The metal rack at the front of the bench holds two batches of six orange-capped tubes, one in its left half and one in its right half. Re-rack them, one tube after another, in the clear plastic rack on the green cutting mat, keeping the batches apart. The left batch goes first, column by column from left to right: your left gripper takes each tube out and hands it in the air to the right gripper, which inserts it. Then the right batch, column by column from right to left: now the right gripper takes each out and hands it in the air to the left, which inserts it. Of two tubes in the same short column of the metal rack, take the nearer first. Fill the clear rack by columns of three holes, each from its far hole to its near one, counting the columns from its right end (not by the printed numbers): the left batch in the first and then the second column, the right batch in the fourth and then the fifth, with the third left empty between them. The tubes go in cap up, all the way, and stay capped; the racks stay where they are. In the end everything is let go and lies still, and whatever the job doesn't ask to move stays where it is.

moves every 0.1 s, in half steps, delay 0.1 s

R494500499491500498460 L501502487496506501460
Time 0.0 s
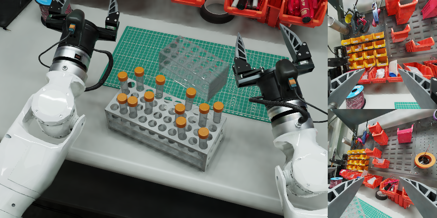C553 R545635404479472594598488518081e569676259 L459637437518481597598515485081e413666293

R485500499483498498460 L503504475493514504460
R479490496479496496464 L502506454487522507460
R477490497476496495483 L504510442483528508479
R474486495476496495494 L503508438484532510491
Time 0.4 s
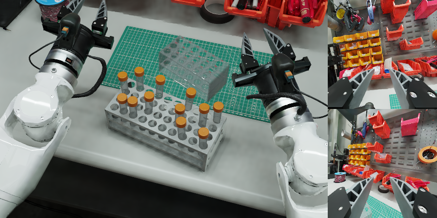C553 R542637404478486597597489521035e570675260 L460638431530489595595515471032e407663290

R474486495474498495500 L501508438484532510500
R474486495474498495500 L501508438484530510500
R473484498474496495500 L503510438484530510500
R473484498474496495500 L501512440484530510500
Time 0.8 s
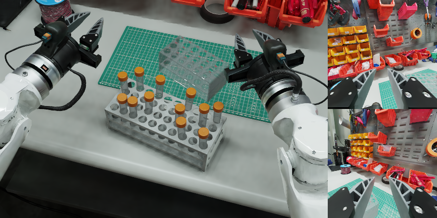C553 R536638403476510596596491525032e570671268 L462640417555504584582515446027e393654282

R475482497476496495500 L499512441484530510500
R473484498476496495500 L501510440483530508500
R475486499474496495500 L499512441483530508500
R473486500475496497500e604388553 L498514443484528510500
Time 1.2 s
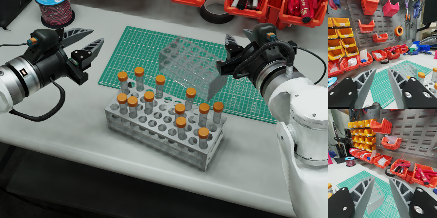C553 R531636402473526593595494529032e571665277 L464642405570514570569512429027e387645279

R488496501469500490500e612360553 L498516443482528510500
R490500500466500487500e588352555 L501524447481530508500
R490498500466500487500e561352552 L502532452483530508500
R494492501468500486500e535360548 L503544467483528508500
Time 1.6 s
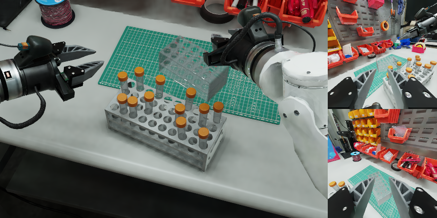C553 R524637400470548583594500534032e586643287 L465647392584528547548505412027e383637281

R493484506473500488500 L505552476483528508500
R491488504477500491500 L502546491491516506500
R489488505482498494500e497410523 L503534503
R497492503491500496500e500442510 L502518502
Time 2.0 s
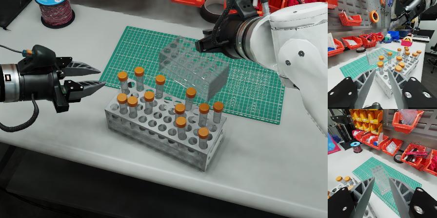C553 R521636400472564572593501536032e588624294 L466655389587534535537501407027e384636285

R507492505 L502508500
R504500501
hold
hold
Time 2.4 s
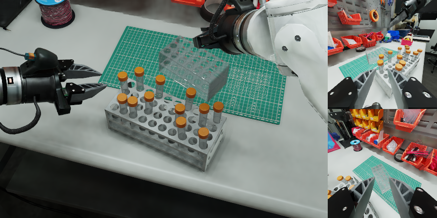C553 R522635401473564572594500535032e588618295 L466656389587534535537501407027e385636285

hold
L502506502
L507508503
L512516508
L517520511
L521526514
L524526515
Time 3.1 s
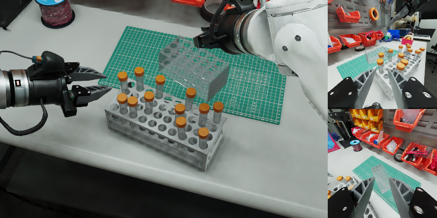C553 R522635401473564572594500535032e588618295 L469660390587534535537500407027e386639287

L526524515
L528520514
L528516514
L530514514
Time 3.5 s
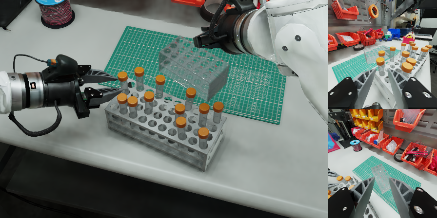C553 R522635401473564572594500535032e588618295 L474665393587534535537501407027e389643290

L521508510
L513504505
L505502505
L503502503
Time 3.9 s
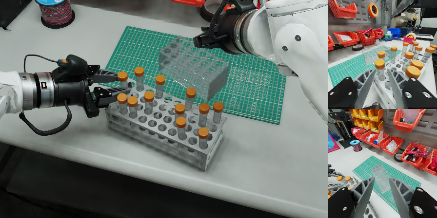C553 R522635401473564572594500535032e588618295 L478666394587534534536500407027e392645292

L500500502500500500482
L500500502500500500482
L500500502500500500490
L500502502500500500494
